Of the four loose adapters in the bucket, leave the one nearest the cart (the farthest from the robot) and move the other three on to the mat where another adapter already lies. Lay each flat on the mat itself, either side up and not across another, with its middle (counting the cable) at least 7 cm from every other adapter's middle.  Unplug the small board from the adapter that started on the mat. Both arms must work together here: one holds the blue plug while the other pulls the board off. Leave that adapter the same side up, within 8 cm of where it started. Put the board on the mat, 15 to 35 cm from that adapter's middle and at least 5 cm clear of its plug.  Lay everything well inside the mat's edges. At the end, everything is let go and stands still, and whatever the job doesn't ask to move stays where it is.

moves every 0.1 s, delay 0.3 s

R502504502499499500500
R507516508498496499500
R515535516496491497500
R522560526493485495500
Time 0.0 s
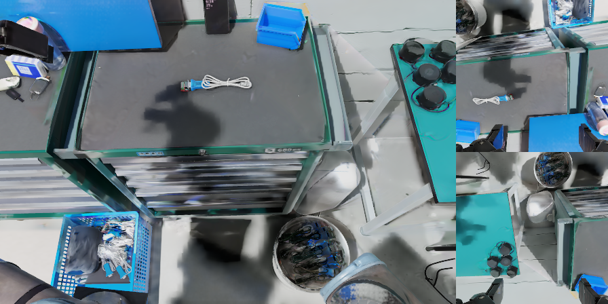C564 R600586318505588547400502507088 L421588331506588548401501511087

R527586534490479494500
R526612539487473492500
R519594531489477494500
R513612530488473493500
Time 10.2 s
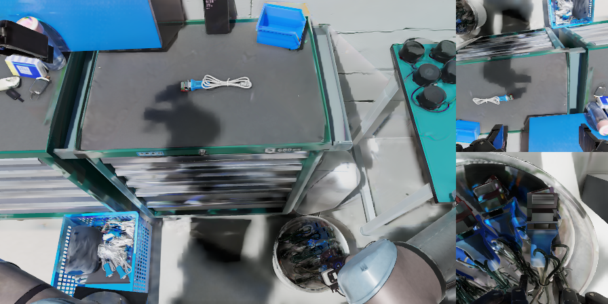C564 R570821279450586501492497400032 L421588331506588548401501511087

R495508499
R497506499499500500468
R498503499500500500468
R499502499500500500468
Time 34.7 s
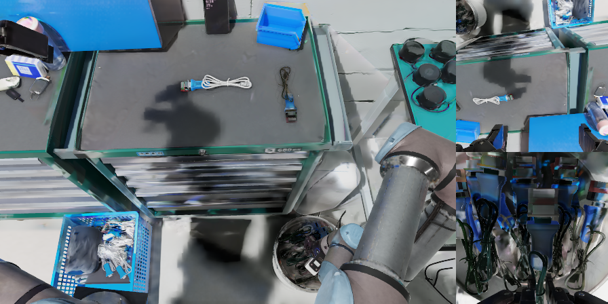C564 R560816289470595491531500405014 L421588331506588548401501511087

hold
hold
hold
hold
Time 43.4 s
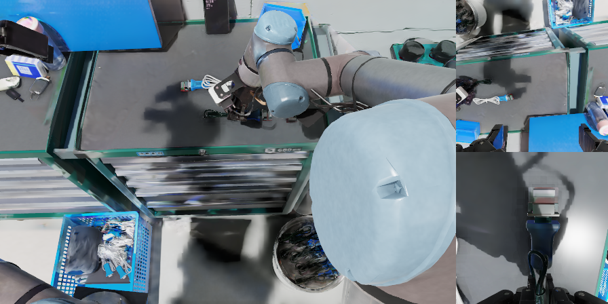C564 R493685366469595499503500400014 L421588331506588548401501511087

R501495500500500500519
R501489500500500500505
R501483500
R501478501
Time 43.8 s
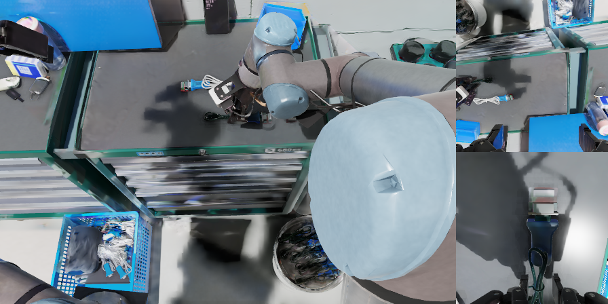C564 R493686365469595499503500400036 L421588331506588548401501511087

R500476501
R500475501
R500480500
R500485500
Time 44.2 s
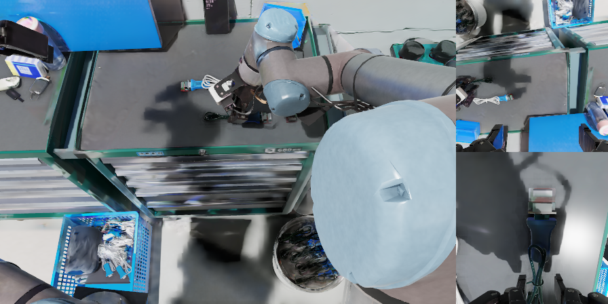C564 R493682365469595499503500400036 L421588331506588548401501511087

R500491500
R500494500
R500496500
R500497501
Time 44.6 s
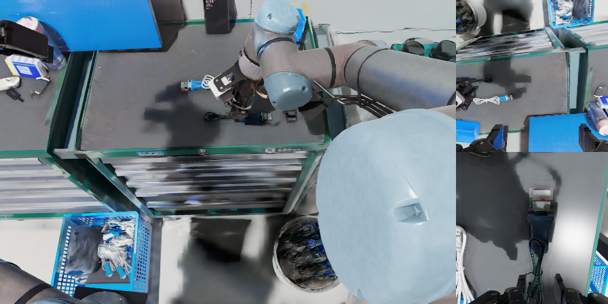C564 R493678365469595499503500400036 L421588331506588548401501511087

R500498501
hold
hold
hold
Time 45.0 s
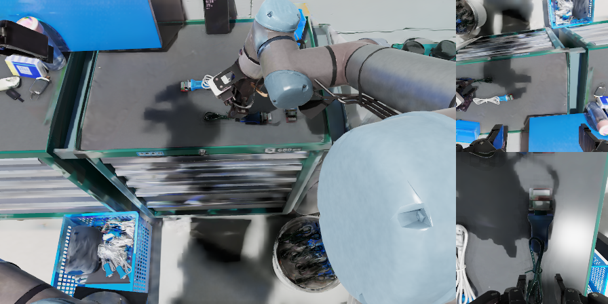C564 R493678365469595499503500400036 L421588331506588548401501511087

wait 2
R508501498
R528501492499499498500
R558502481497499497500
R591504464494498496500
R619506443492498495500
R600505449493498496500
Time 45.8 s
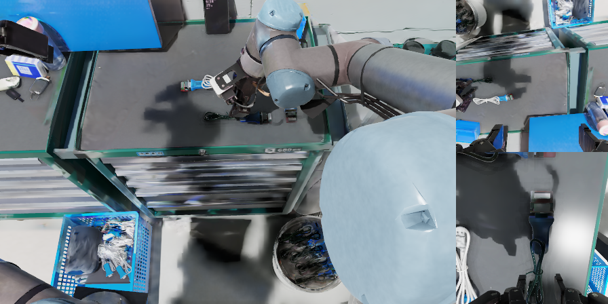C564 R496677365469595499503500400036 L421588331506588548401501511087

R610507430491498497500
R614509409489497499500
R590508422491498500500
R592510401489497502500
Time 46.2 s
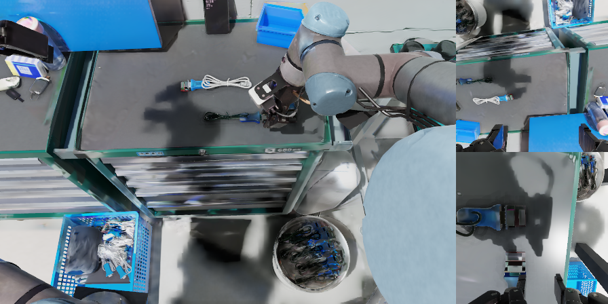C564 R522678354473596493505494400036 L421588331506588548401501511087

R584512384488497504500
R564511404490497504500
R556513390490497506500
R542515384490497508500
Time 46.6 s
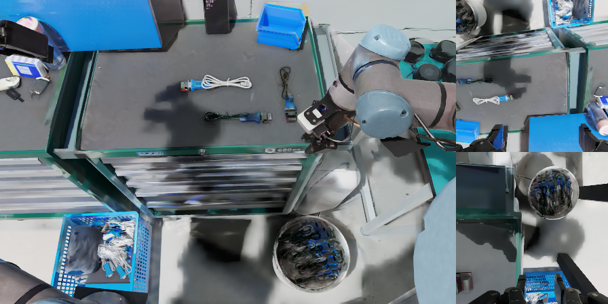C564 R546680333473595484507486401036 L421588331506588548401501511087

R531516378490497510500
R518517381491497512500
R507515397492497511500
R500512422495498510500
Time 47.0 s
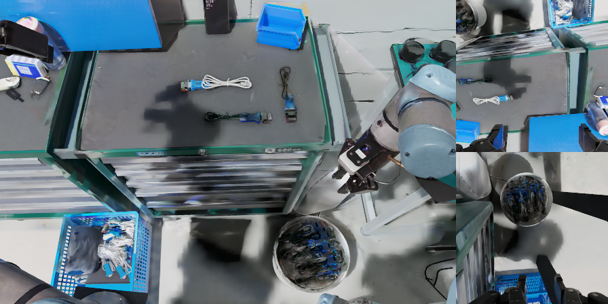C564 R559682311470592477510479403036 L421588331506588548401501511087

R497509449497499507500
R497505470498499504500
R497503484
R498502492
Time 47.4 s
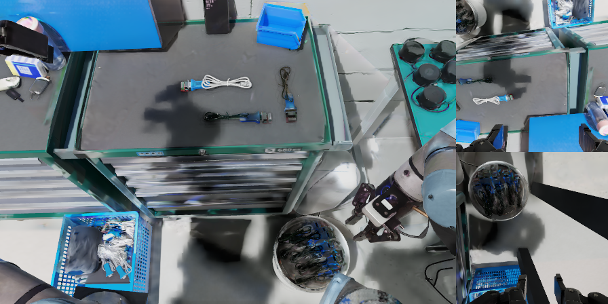C564 R563686284462587470514473405036 L421588331506588548401501511087

R499501496
R499501497
R499501498
hold
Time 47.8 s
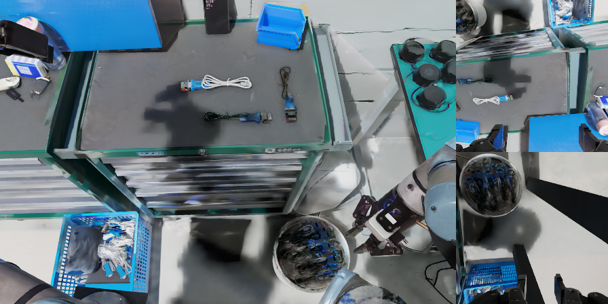C564 R563687281461587469515473405036 L421588331506588548401501511087

hold
hold
hold
hold
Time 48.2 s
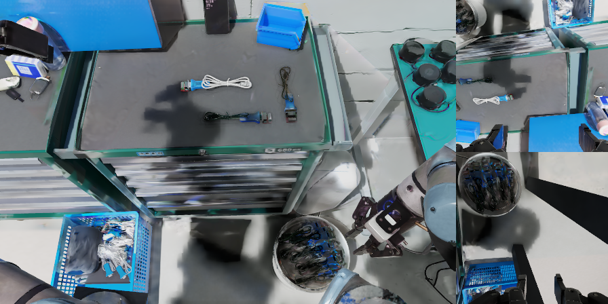C564 R562687280460586468515472405036 L421588331506588548401501511087

R501501502
R504503506
R508507513501500500500
R514512523502500499500
R520519532503500499500
R525527541504500499500
R529536549505500499500
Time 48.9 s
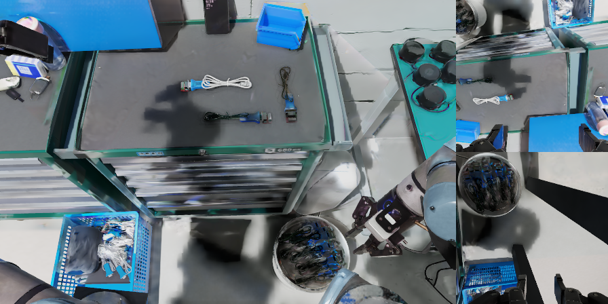C564 R563688281461586469515473405036 L421588331506588548401501511087

R532546555505499498500
R534557560506499498500
R535568562506499498500
R534580563506499498500
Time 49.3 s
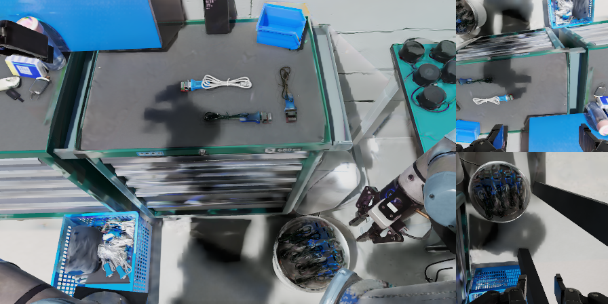C564 R569695291461588471515475404036 L421588331506588548401501511087

R532592562507499498500
R529603558507499498500
R524612552508499498500
R518620545508499498500
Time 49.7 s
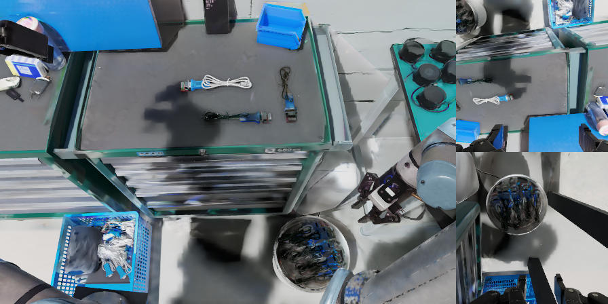C564 R578711306463590475516480403036 L421588331506588548401501511087

R512626536508499497500
R507598524506499498500
R501601516506499498500
R496603509506499498500
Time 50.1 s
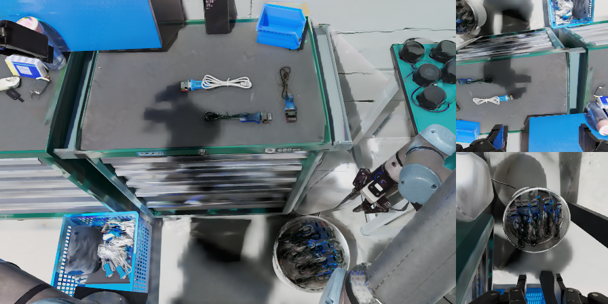C564 R583738319465592481516486402036 L421588331506588548401501511087

R491611502506499498500
R486616494506499498500
R481616486506499498500
R477610479506499498500
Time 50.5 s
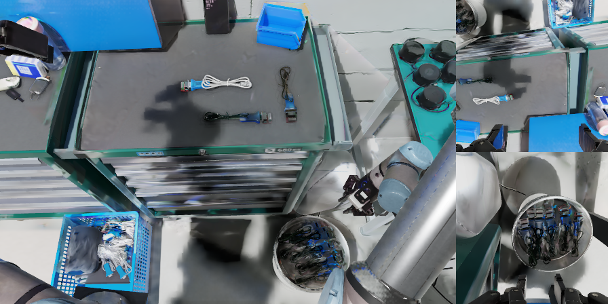C564 R583763323467593485517490402036 L421588331506588548401501511087

R474601474506499499500
R473590470506499499500
R473578470505499499500
R475564471504499499500
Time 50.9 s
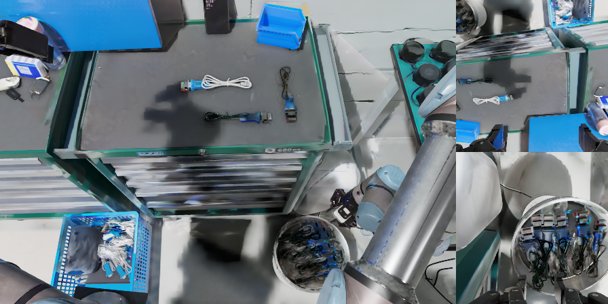C564 R579791319468594489517495402036 L421588331506588548401501511087

R479550475503499499500
R485536481
R490523488
R494513493
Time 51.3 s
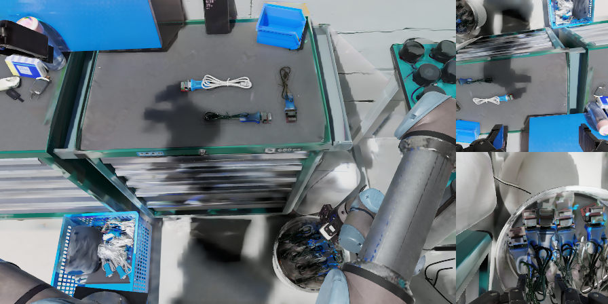C564 R573809312469595493518498402036 L421588331506588548401501511087

R497507497
R499503499
hold
hold
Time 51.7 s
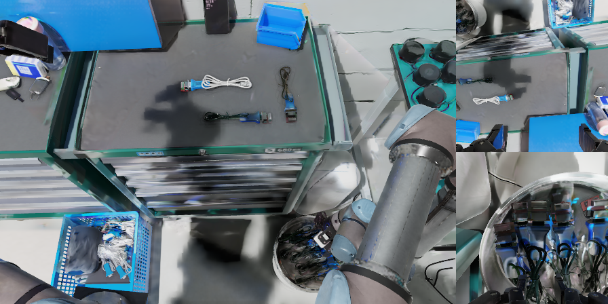C564 R570814309470595494519499402036 L421588331506588548401501511087

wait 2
R498506500501500500491
R496511500501501500491
R495516500500501500491
R493519499
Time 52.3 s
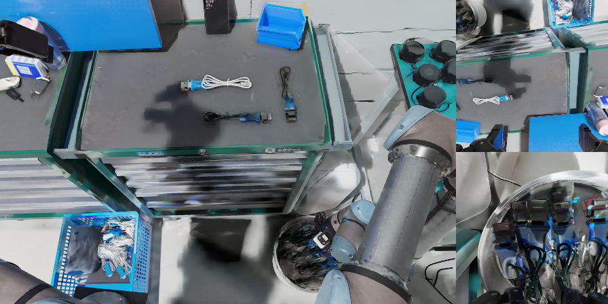C564 R570814309470595494519500402036 L421588331506588548401501511087

R493521499
R492521499
R493521498
R493519498
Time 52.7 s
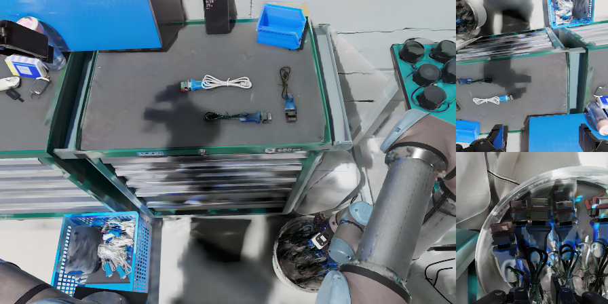C564 R569818309470595494518500402027 L421588331506588548401501511087

R495515498
R496512499
R497507499500500500472
R498504500500500500472
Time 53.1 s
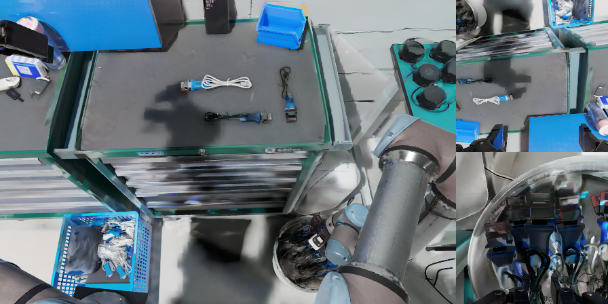C564 R568823309470595494518500402027 L421588331506588548401501511087

R499502500500500500472
hold
R500501500500500500481
R500500500500500500485
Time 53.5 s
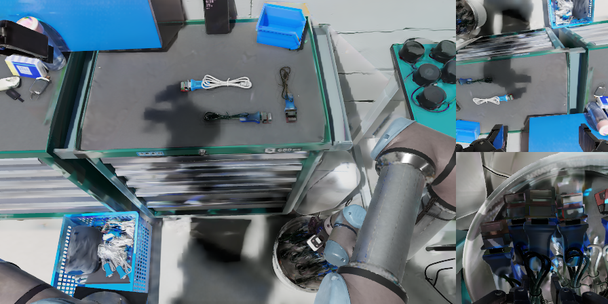C564 R567825309470595494518500402019 L421588331506588548401501511087

R500495499500500500485
R500490499500500500485
R500485499
R500481500
R500479501
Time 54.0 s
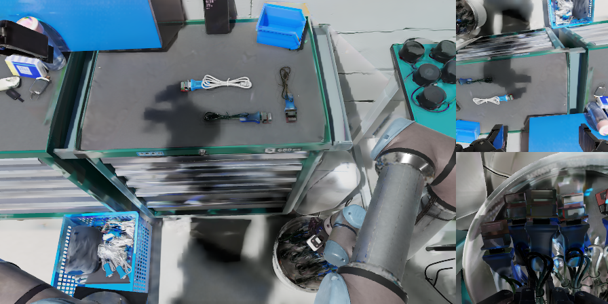C564 R567825309470595494518500402015 L421588331506588548401501511087

R500478501
R500478501
R500478501
R501483501
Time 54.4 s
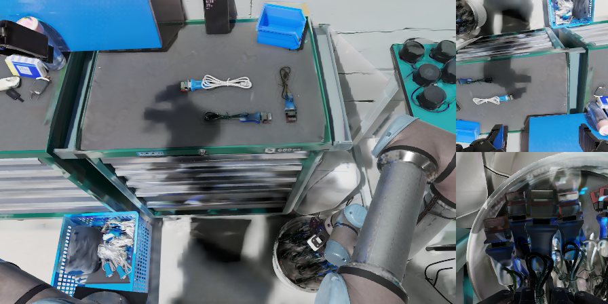C564 R567821308470595494518500402015 L421588331506588548401501511087

R501488501
R501493501
R501496500
R500497500
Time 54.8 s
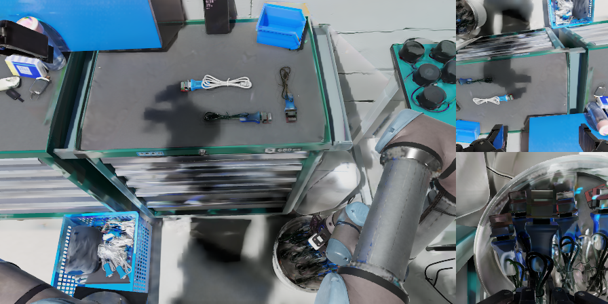C564 R567816308470595494518500402015 L421588331506588548401501511087

R500498500
hold
hold
hold
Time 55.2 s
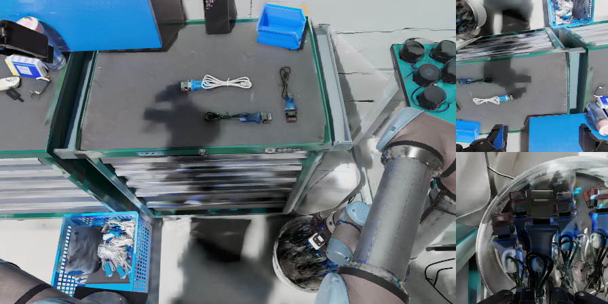C564 R567815308470595494518500402015 L421588331506588548401501511087

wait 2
R501499502
R504493505
R509483511499500500490
R514470518498500500490
R518456524497500500490
R522441528496499500490
R525427531495499500490
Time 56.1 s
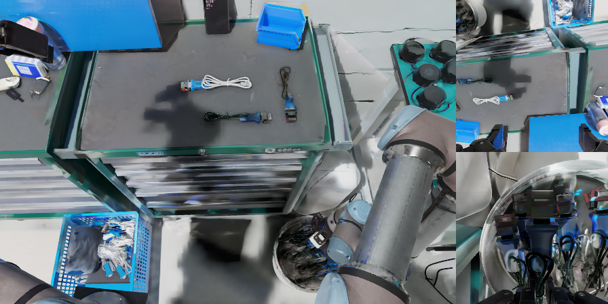C564 R568813310470595494518500402015 L421588331506588548401501511087

R526413531494499500490
R525400528494499500490
R523389523493499500490
R519379515493499500490
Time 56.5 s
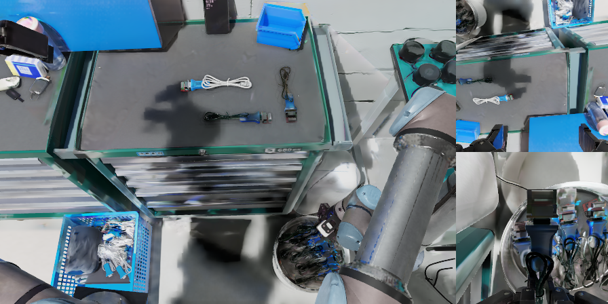C564 R573801317470595491518497402015 L421588331506588548401501511087

R514372505492499500490
R508368494492499500490
R503398491494500500490
R498398483494500499490
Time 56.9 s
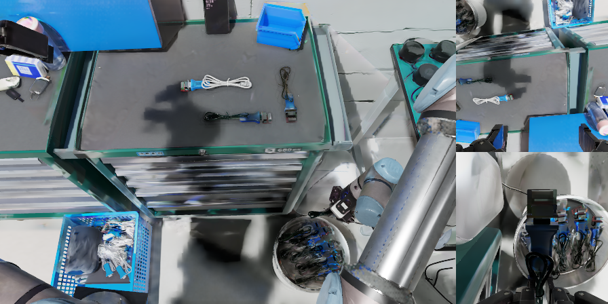C564 R579771323470594485519491402015 L421588331506588548401501511087

R494398474493500499490
R489391464493499499490
R484388453492499500490
R478391444492498500490
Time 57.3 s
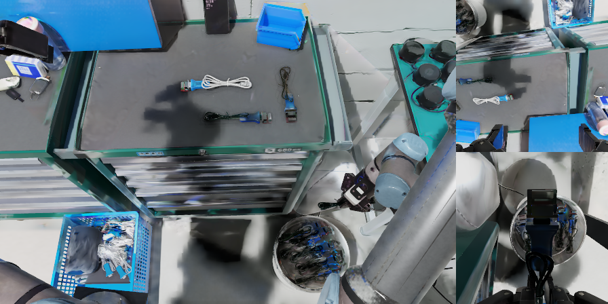C564 R580744321470593480519485403015 L421588331506588548401501511087

R474399437492499500490
R472409433493499500490
R470420432493499500490
R470432433494499500490
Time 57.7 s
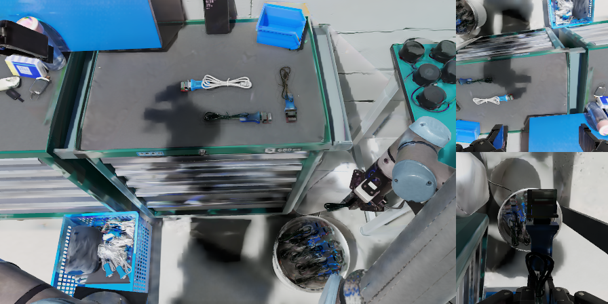C564 R577717310471592474520479404015 L421588331506588548401501511087

R471444436494499500490
R474455441495499500490
R477465449495499500490
R481474458496499500490
